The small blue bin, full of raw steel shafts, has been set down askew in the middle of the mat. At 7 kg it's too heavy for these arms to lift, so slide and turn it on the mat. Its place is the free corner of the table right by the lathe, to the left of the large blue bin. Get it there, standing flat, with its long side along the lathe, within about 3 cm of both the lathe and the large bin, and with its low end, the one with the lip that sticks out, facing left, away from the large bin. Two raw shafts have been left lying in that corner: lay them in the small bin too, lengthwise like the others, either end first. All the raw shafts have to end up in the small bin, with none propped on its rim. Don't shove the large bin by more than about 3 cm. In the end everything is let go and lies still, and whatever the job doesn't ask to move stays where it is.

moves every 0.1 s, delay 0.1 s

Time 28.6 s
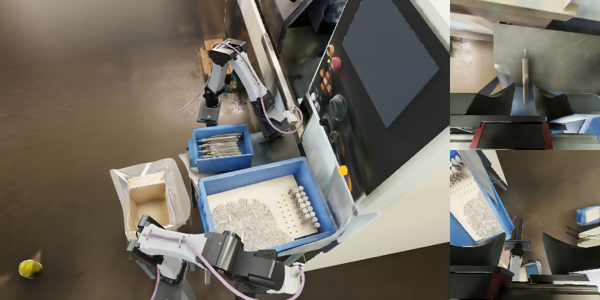C558 R521733289545589494488499401087 L553807457544589516531501405021

L499502501501500500479
L499502501501500500489
L499502501501500500489
L499502501501500500489
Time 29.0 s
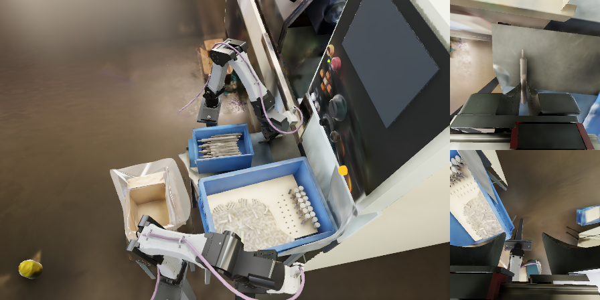C558 R521733289545589494488499401087 L554807457544589515530501405012

L499485501
L499467501500500501490
L500439496498501505490
L508413485492501506490
L502405474487503502490
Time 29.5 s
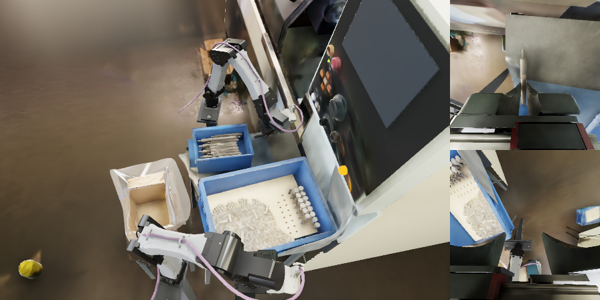C558 R521733289545589494488499401087 L549801461532592523530513405012

L486413470486505500490
L455437471490507497490
L437453467492508493490
L425466468493507490490
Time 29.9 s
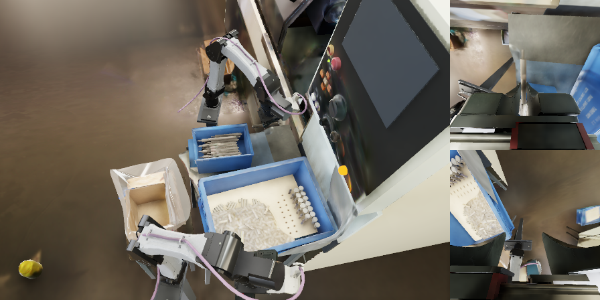C558 R521733289545589494488499401087 L541779455529594516523509403012

L422476476495504488490
L427485485496501487490
L432488488496498487490
L451497492495496488490
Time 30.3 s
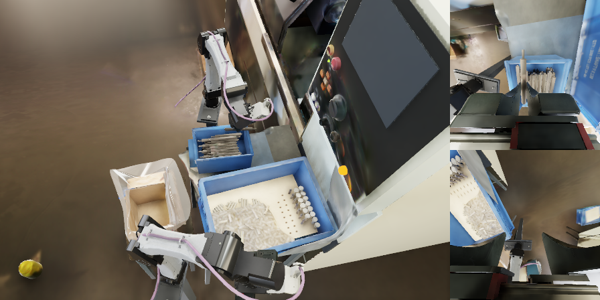C558 R521733289545589494488499401087 L509774446538592511507509401012

L466506493493495489490
L485518497494494492490
L497524497494494493490
L503522496495496495490
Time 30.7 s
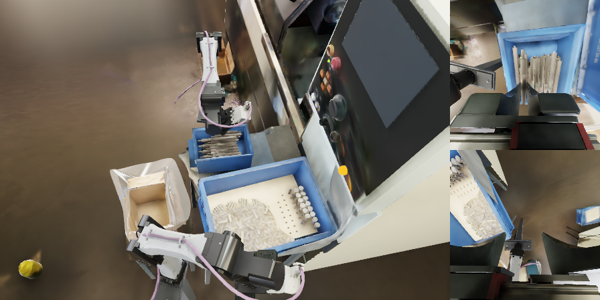C558 R521733289545589494488499401087 L500780445543590509509506401012

L504518495497497496490
L503508495498498496490
L503501497499499497490
L503496498498499496490
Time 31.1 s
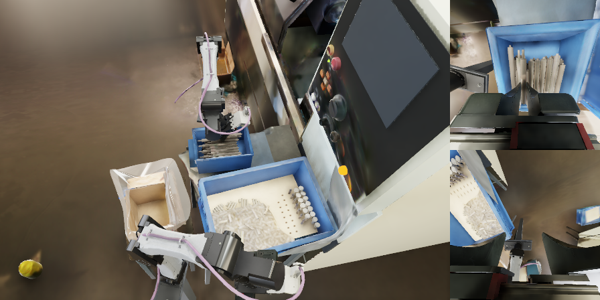C558 R521733289545589494488499401087 L500787444544589509511505401012

L502495497497500497490
L502495497497500497490
L502495498498500497490
L502495499498500497490
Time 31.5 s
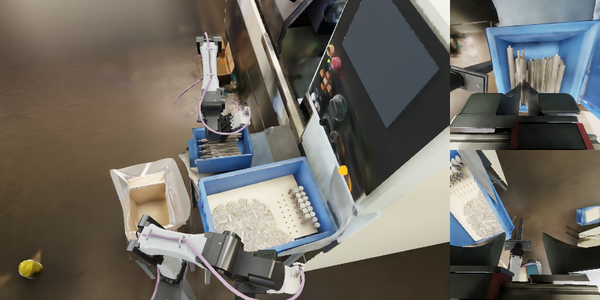C558 R521733289545589494488499401087 L501787444545589509512504401012

L501496498498500498490
L500496499
L500496499
L500497499
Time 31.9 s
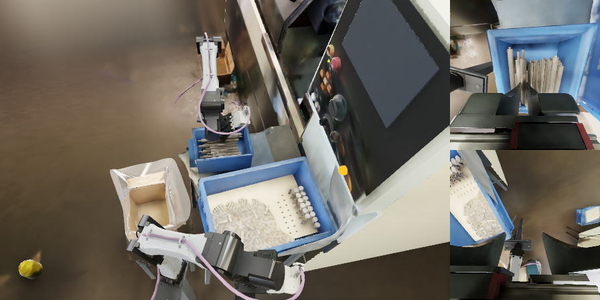C558 R521733289545589494488499401087 L501787443547588509512504401012

L500498499
hold
hold
hold
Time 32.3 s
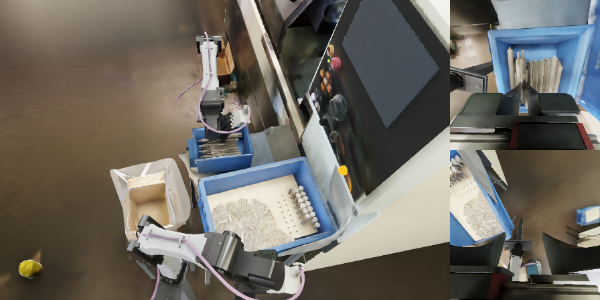C558 R521733289545589494488499401087 L501786443547588508512503401012

hold
L499500500500500500514
L499500500500500500513
L500500500500500500511
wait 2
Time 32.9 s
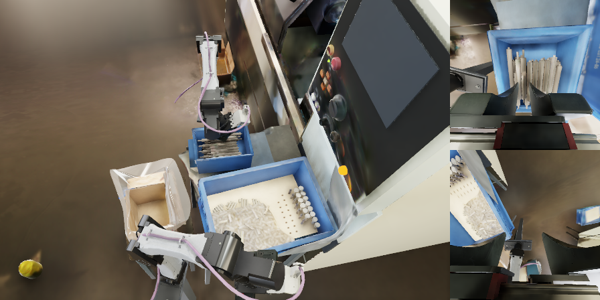C558 R521733289545589494488499401087 L501786443547588507512502401024

hold
L500484500
L500468500
L503459496498505501522
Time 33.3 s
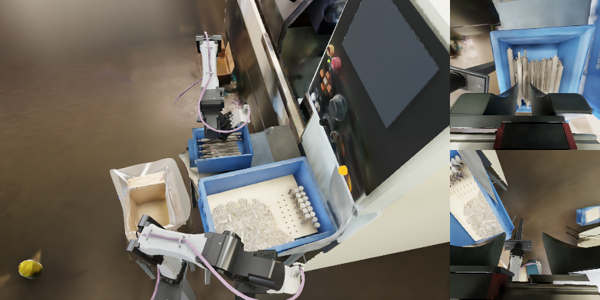C558 R521733289545589494488499401087 L501784445547588509512504401024

L507459492495511503522
L513473497497525506512
L519485501500536508500
L521494504504547510500
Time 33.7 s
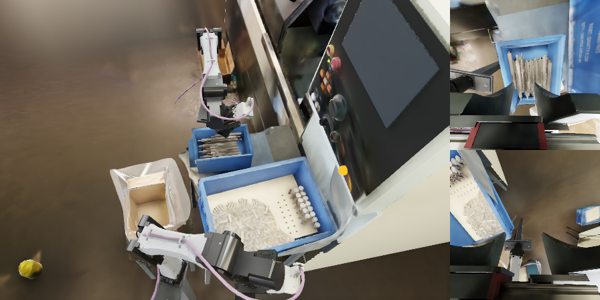C558 R521733289545589494488499401087 L506771441545589494497494400046

L518503512509555511500
L517508512512560512500
L516508511511564512500
L517508508510567512500
